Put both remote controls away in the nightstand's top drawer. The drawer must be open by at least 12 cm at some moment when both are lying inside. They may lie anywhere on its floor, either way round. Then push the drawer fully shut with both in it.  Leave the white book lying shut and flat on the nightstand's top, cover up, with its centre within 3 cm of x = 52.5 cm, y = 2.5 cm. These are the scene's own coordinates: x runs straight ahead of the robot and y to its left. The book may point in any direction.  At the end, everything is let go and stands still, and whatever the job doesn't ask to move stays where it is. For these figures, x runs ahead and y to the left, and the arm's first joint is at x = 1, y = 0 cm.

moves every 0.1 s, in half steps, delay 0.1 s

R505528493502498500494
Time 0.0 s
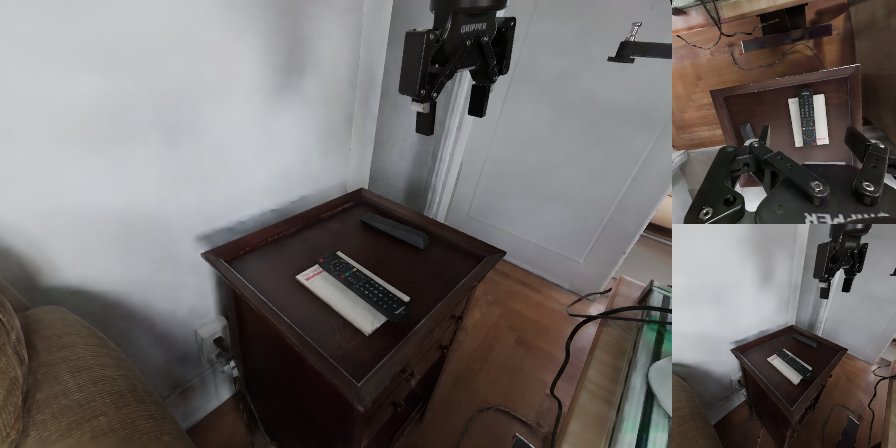C531 R536526349514599505418514444088e623422284

R511558487506494499494
R514582481508492501495
R510570483508492499500
R512574483510492499494
R511576485512492501494
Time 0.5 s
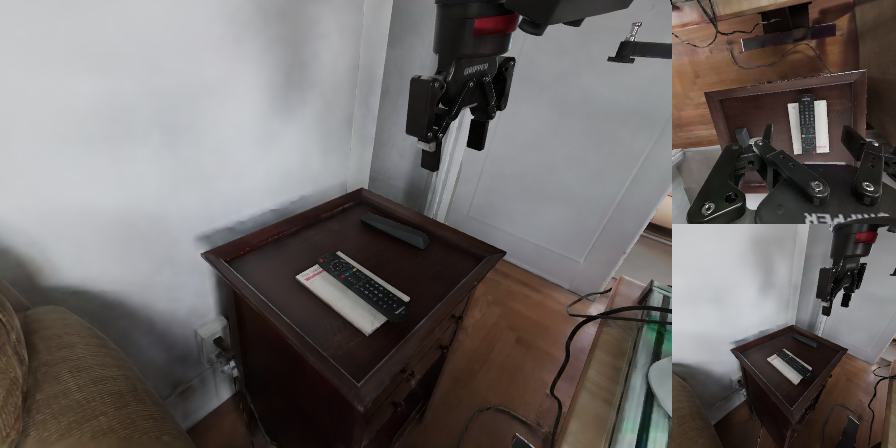C531 R538536346514599507420515441081e622422284

R512588483512490501495
R509572487510492499500
R511574487510494499494
R507578485510492501494
R508590483510492501495
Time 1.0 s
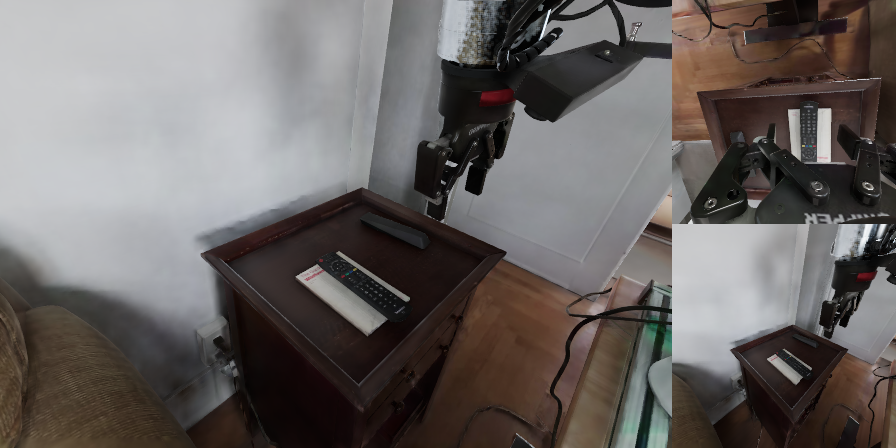C531 R541549343513598513424519438072e620422284

R509574485508494499500
R509576485508494499494
R509580487508494501494
R511590485508492501494
R509576487506494499500
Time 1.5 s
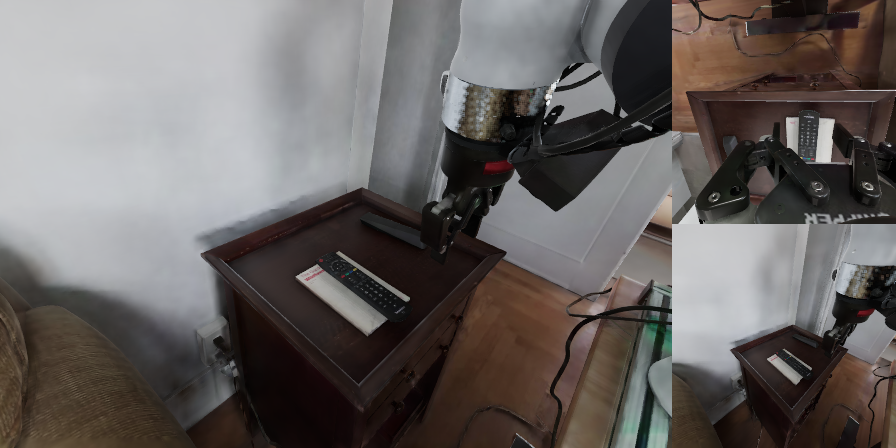C531 R543563339513597520427522435064e614421288

R508580483504494500494
R504584482504494502494
R506594477504492502495
R504580476
R499584472497498506500
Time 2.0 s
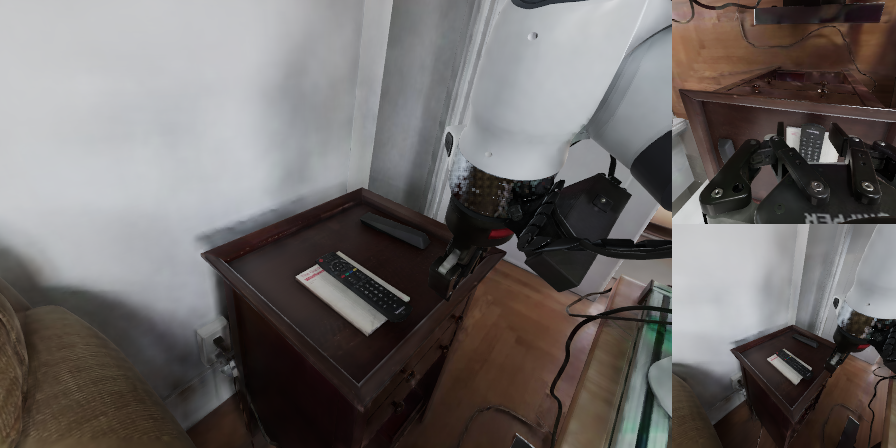C531 R548578337513595529432529433057e601422299

R494588474499498508500
R490598475501496510500e423552684
R488586477499498508500e432550659
R489596485501500508496e425566660
R487602491505500510500
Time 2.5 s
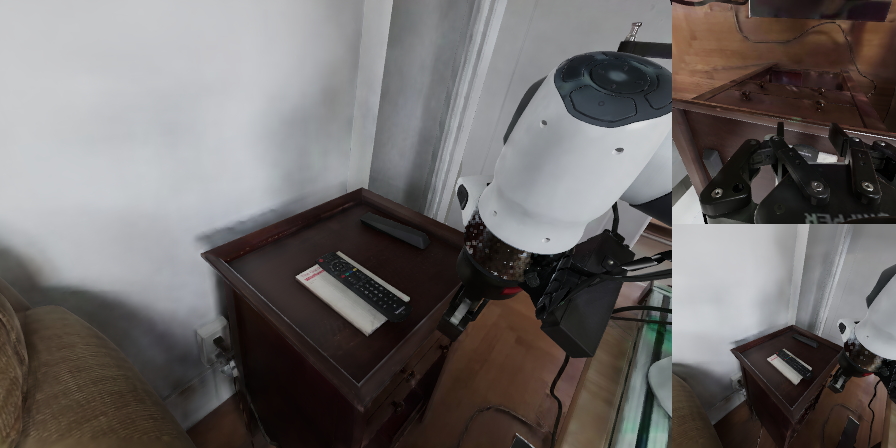C531 R550591333507595532434528430057e591427319

R487612493507498511500
R487592491505500510500
R485596491505500512500
R484600498507498513500
R484608499509498515500
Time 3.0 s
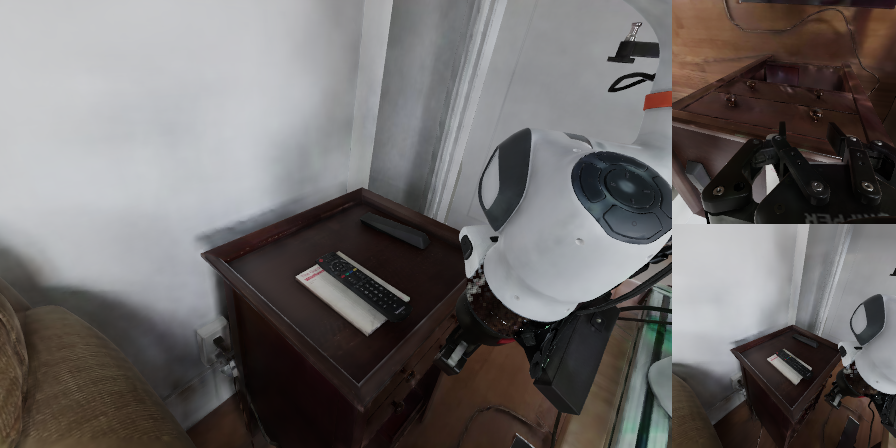C531 R550604333500593537434528430053e581438337

R477608508509498515500
R469602513509498513500
R464590519507498511500
R469568515505498510500
R473556517505500508500
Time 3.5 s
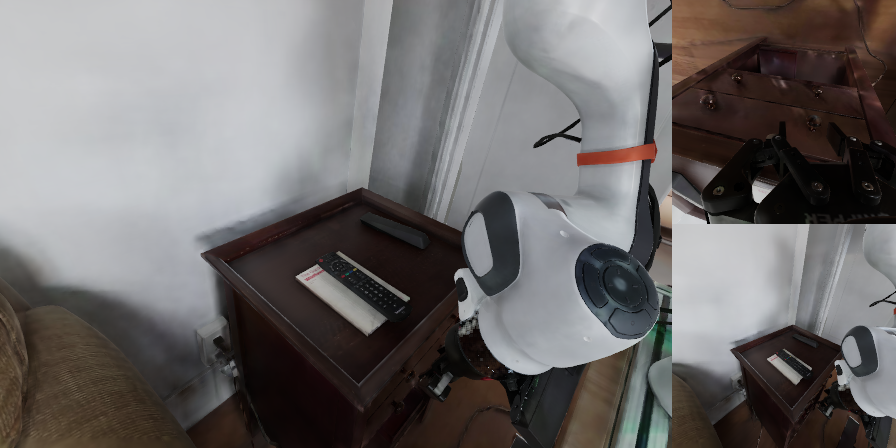C531 R546620335491590543433526430053e571454350

R478546518505500508500
R478540518507498507500
R479536516507498505500
R481532514505498506500
R483530514505498506500
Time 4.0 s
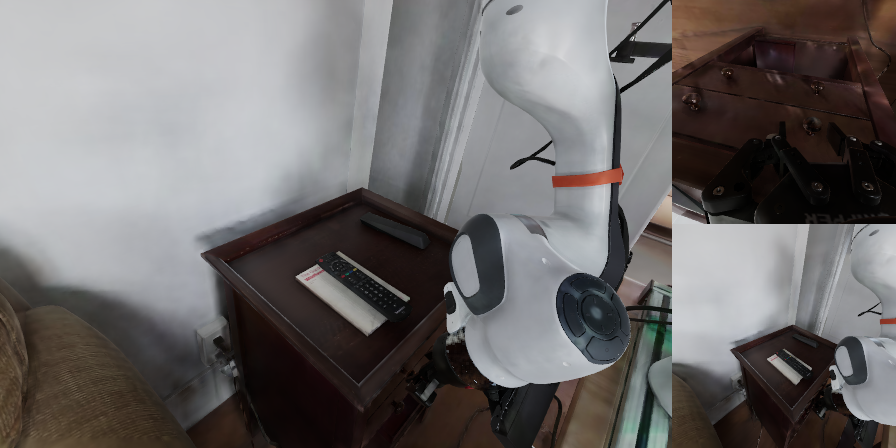C531 R544625337488588545433526431053e568460353

R485528513505500506500
R485528513505500506500
R487526511
R489522509
R493518507
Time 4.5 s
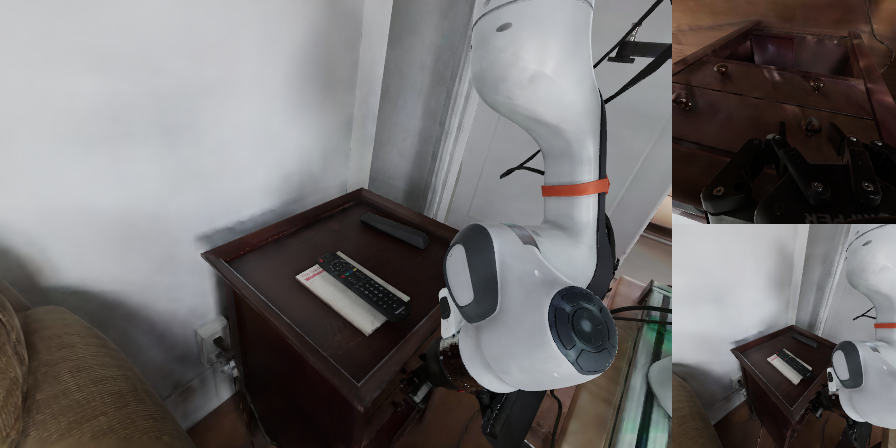C531 R542628339486587546433526431053e567464354

R495514507
R495512507
R495510507
R495510507
R495510507
R495510507
R495510507
R496510504
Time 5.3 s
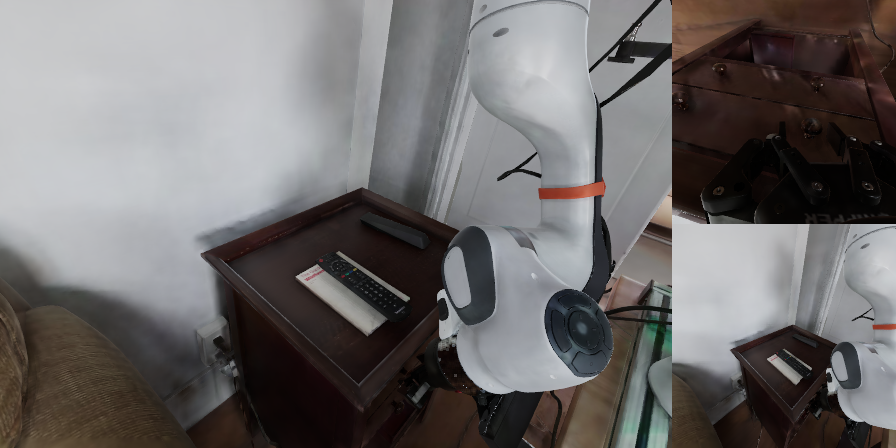C531 R541629339485587547433526431053e566465355

R498508502
R498504500
hold
hold
hold
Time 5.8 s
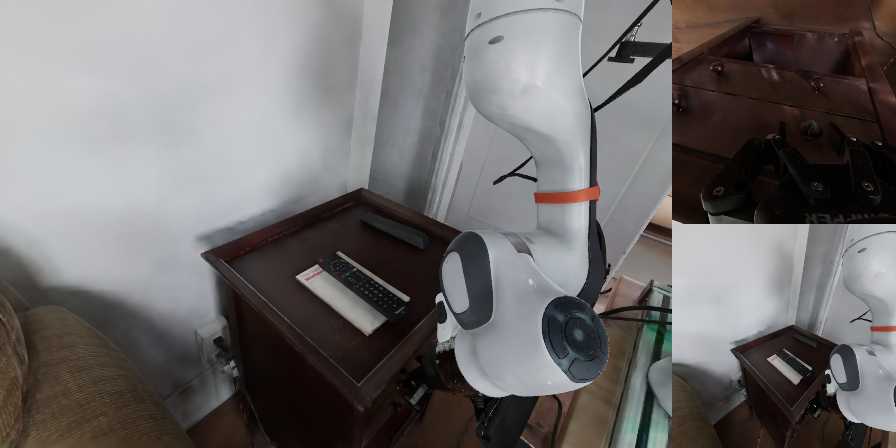C531 R541630339485587547432526431053e565466355

hold
R500498500500500500460
R500498500500500500460
R500498500500500500460
R500498500500500500460
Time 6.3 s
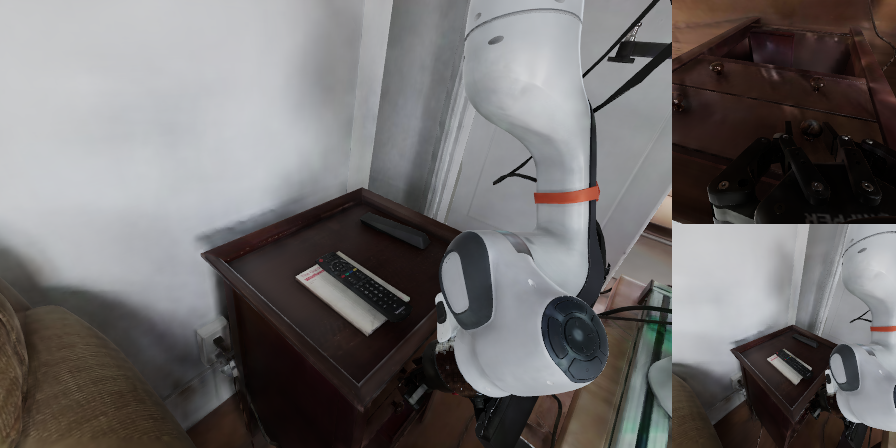C531 R541630339484587547433525431035e565466355

R504496504502500498470
R507496507502500498474
R507496507502500498474
R507496507502500498474
R507496507
R507496507
R507496507
R507496507
R520496494489504491490
R531498483476506484490
R543498470464508479490
R554498459453510474490
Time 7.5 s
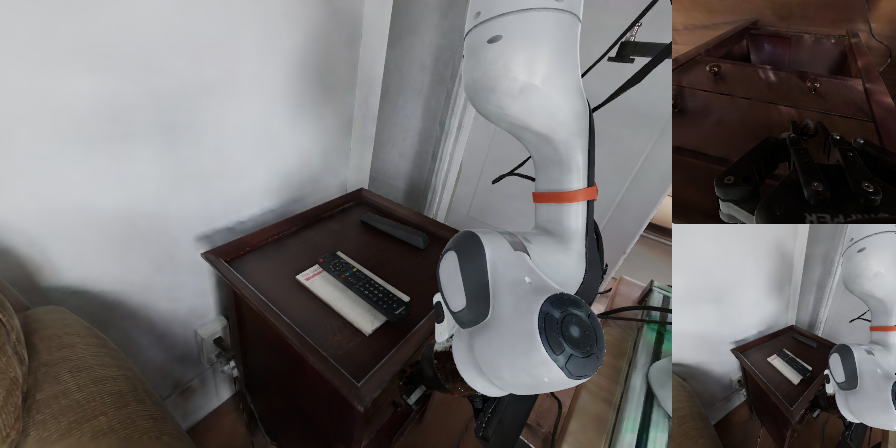C531 R541630338487590543432523430026e566466355

R567498446449510473490
R575498439447510473490
R584498428450510477490
R591496423450508481490
R591496421460506484490
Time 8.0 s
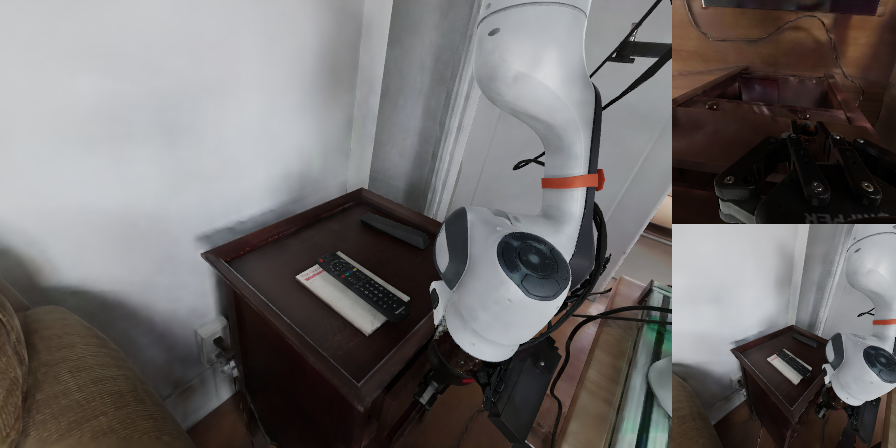C531 R549630330500598518432513428026e572464359

R593496421468506485490
R593496421477506486490
R591496421481506488490
R573496439485506489490
R554496457487506493490
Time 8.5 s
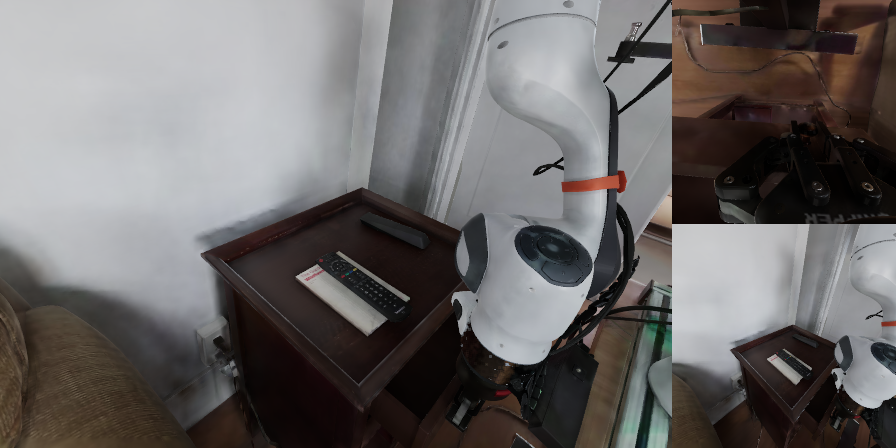C531 R559630320505600507432509427026e574465361

R530496481492506497518
R510496499494506497518
R510452499493506493518
R510408495491506487511
R503380494493502489500
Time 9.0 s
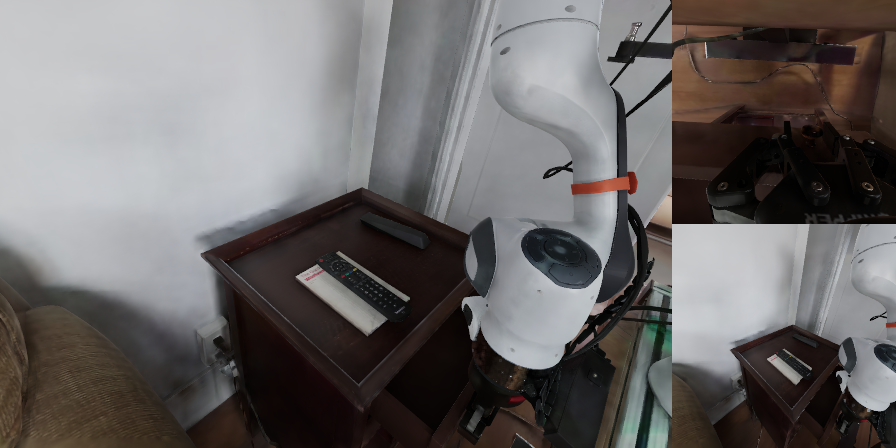C531 R563629318511599503431510429044e576462359

R500366500497500494500
R480380520509496505500
R463400536517494512500
R446436549522494518500
R437464552524496520500
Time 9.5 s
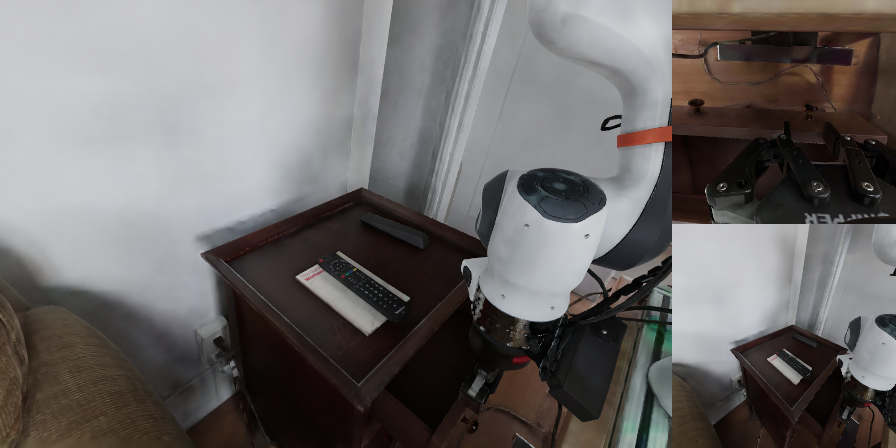C531 R559613323510599508431513429044e579447349

R440484546522496520500
R451512533518498516500
R460532520511498511500
R470548505505498508500
R475560494
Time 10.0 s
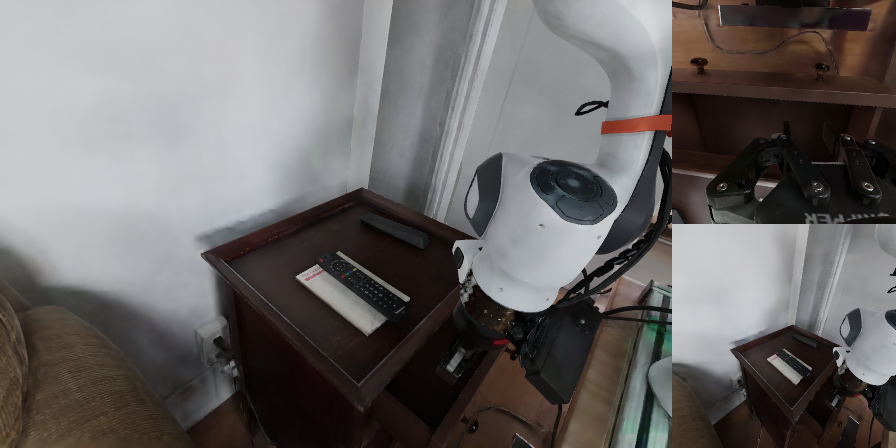C531 R553613332502598520431516429044e579445347

R490558477492500499500
R501550468487502495500
R518534458483504490500
R530518453481504486500
R535506448478502484500
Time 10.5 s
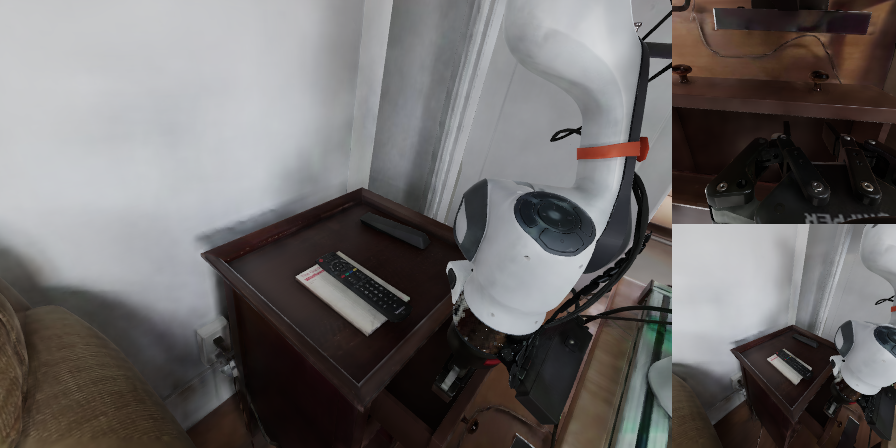C531 R555621328506599516431515429044e576453353

R531498449477502486500
R531496449477502486500
R528496453481502490500
R528494451483502490500
R528494451483502492500
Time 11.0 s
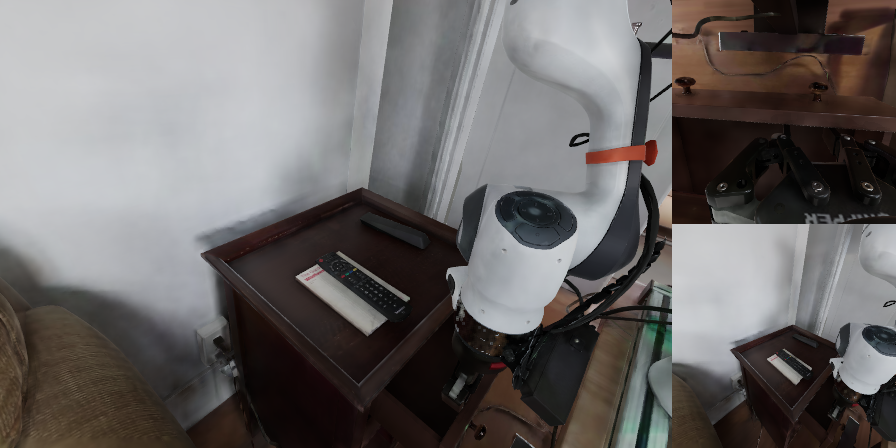C531 R558622325512599510431515429044e575454354

R530494451483502492500
R529492449483502492500
R529492449481502492500
R530492451481502492500
R526492453483502494500
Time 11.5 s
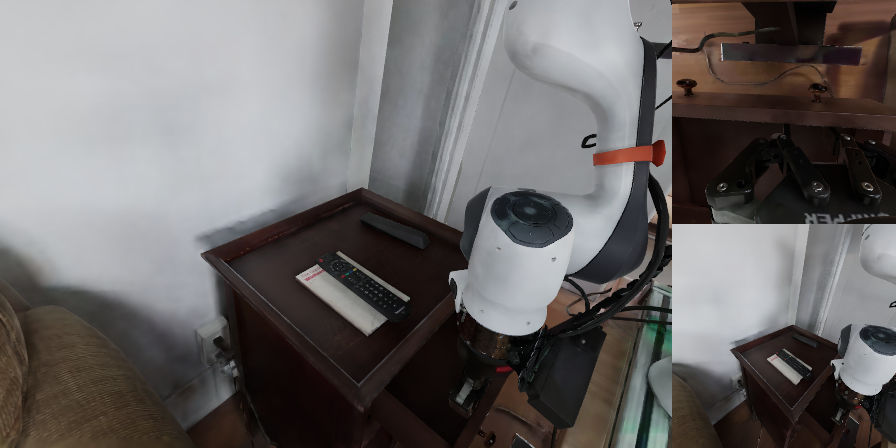C531 R561622322516599505431515429044e575454354

R520492458486502495500
R517494462488502497500
R513494465488502497500
R513494467490502497500
R511494467490502497500
R511494467490502497500
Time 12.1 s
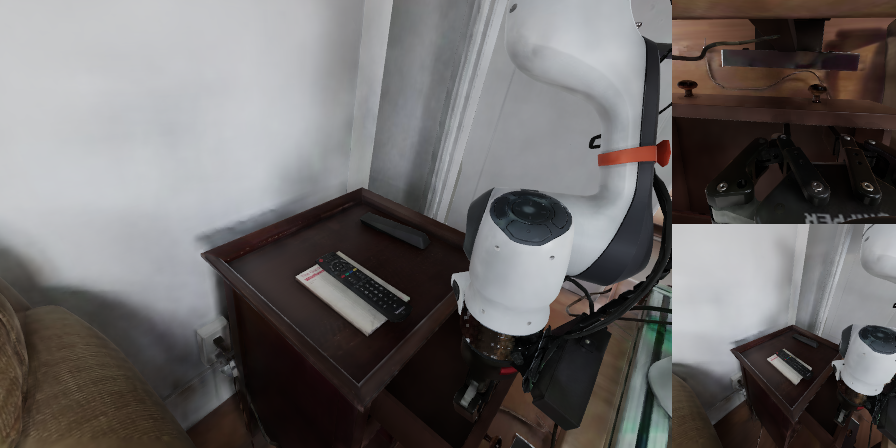C531 R562622322517598504431515429044e575455354

R511494467490502497500
R511494467490502497500
R511494467490502497500
R511494467490502499500
R511494467490500499500
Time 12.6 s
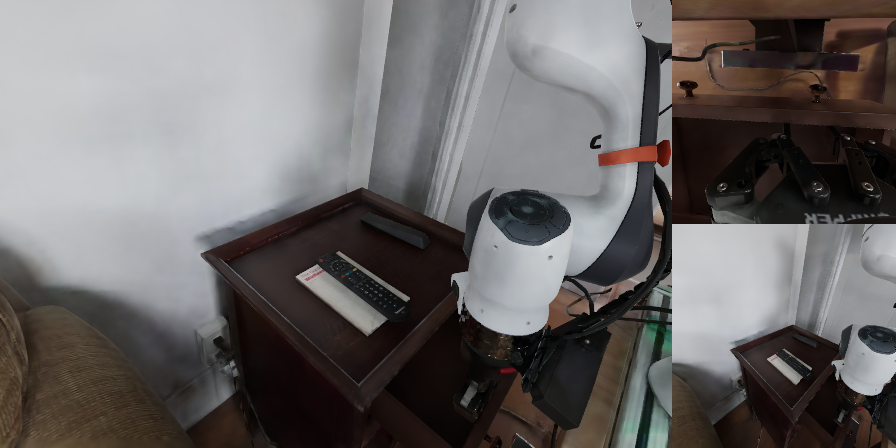C531 R562622321518598504431515429044e575455354

R511494467490500499500
R511494467490500499500
R511494467490500499500
R511494467490500499500
R509494469490502499500
R508494477492502499500
R505496487
R501498494
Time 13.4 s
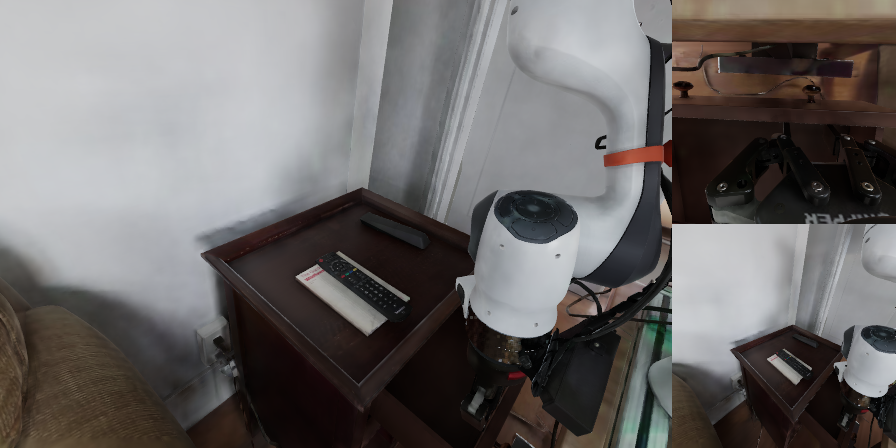C531 R564621318518598500431513429044e575454353

hold
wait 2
R492454505498500498500
R487410511498500496500
R480368522500500496507
R477338536506498499507
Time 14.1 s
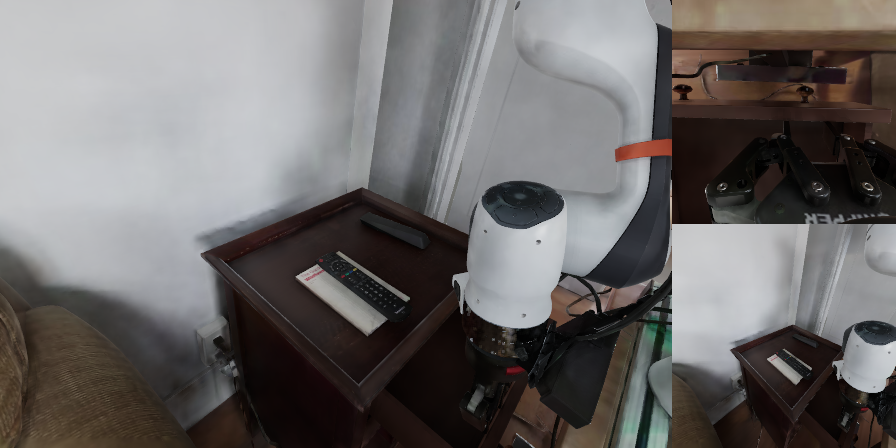C531 R563617316521598494430511429044e577450351

R462342568511498505513
R457354594515498507506e614362325
R456396613515498509513e583410380
R461438616515496507507e552454435
R462470608511498505507
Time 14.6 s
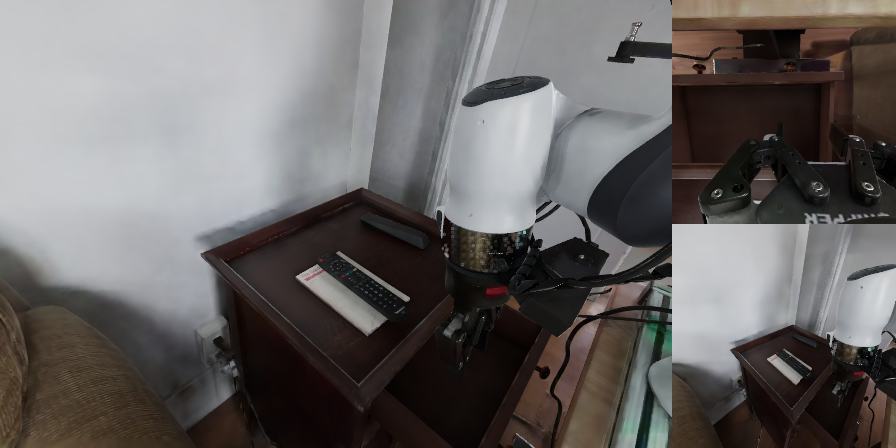C531 R550594326515599494428506431062e591430332

R472488571506498501500
R458498566502500502507
R448504569500500504507
R439508574500500504507
R450510565
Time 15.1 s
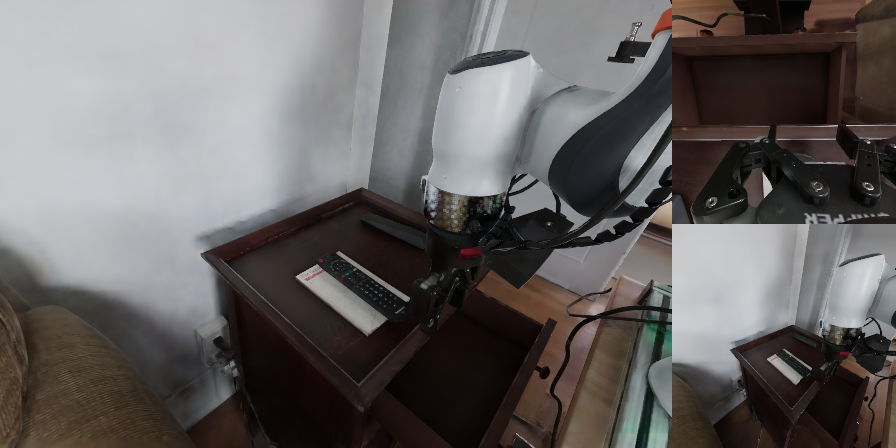C531 R543592338509600496427504432072e594430332

R453510559498498502507
R459510552500498500507
R462508550500498500506
R468508549
R472506545502498498500
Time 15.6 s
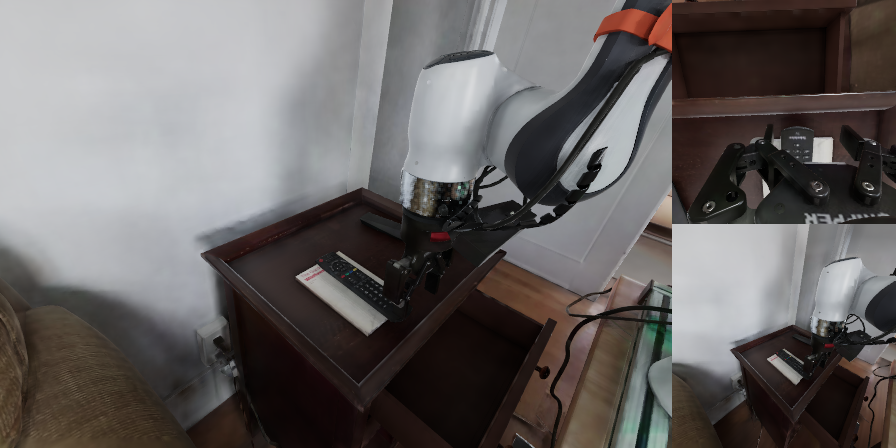C531 R536593344505600494426500433079e593433338

R478506540
R479506538502496498500
R481504538
R483504538504496498500
R483504538
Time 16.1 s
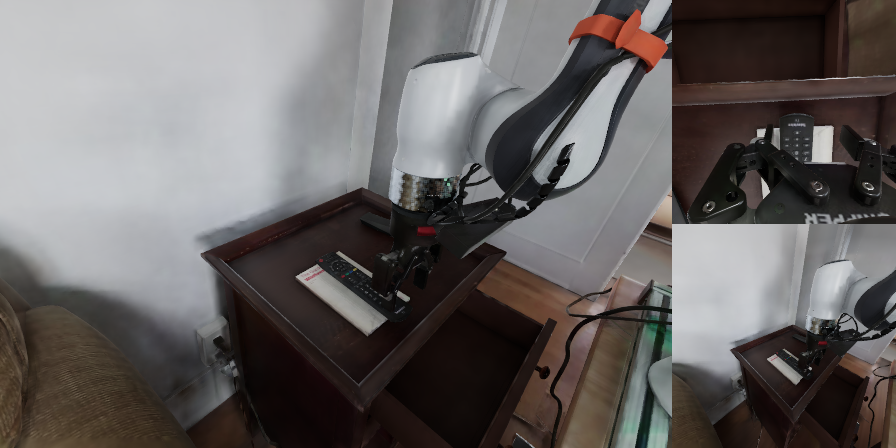C531 R533594347504600493426498433079e593435341

R487502533
R491502529
R494502525504496496500
R496500522504496496500
R496500522504496496500
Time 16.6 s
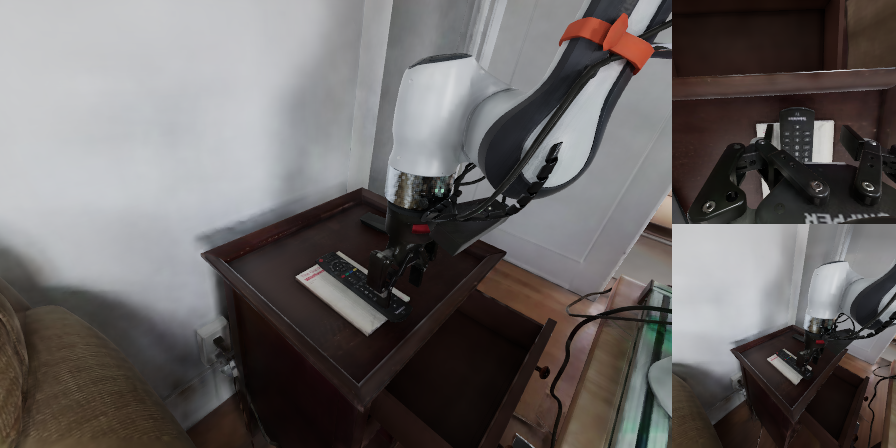C531 R531594349503600493426498433079e593435342

R496500524504496496500
R496500524504496496500
R496500524504496496500
R496500524504496496500
R496500524504496496500
R496500520
R497500512
R496500502
R498498496
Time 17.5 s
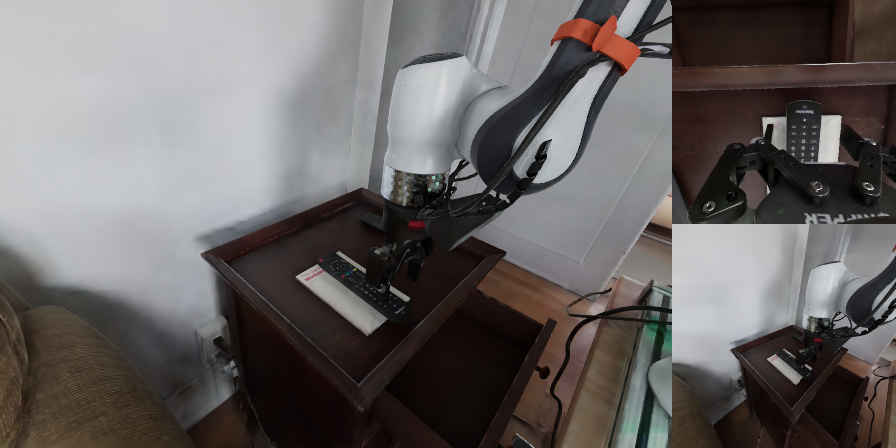C531 R531595352505600495427500432079e593436343

R497498494
R499496494
R499496494
R499496494
R499496494
R499496494
R500496496
R500496498
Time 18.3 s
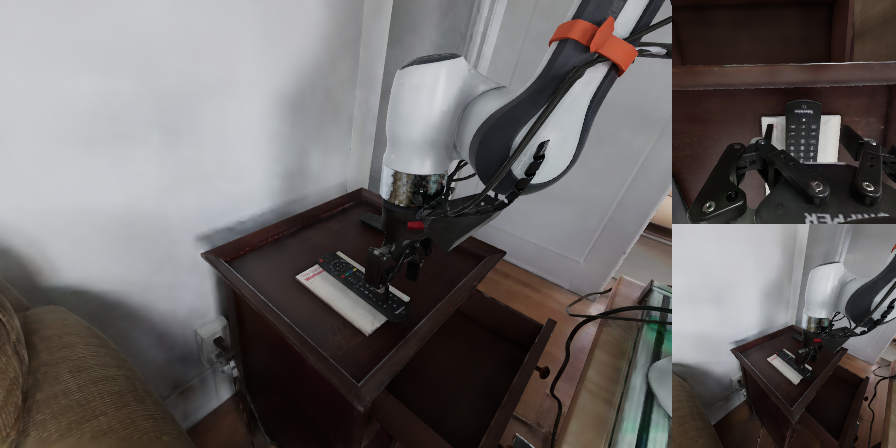C531 R531595352505600494427500432079e593437344

hold
hold
hold
R502516500
R502530500
R502542500
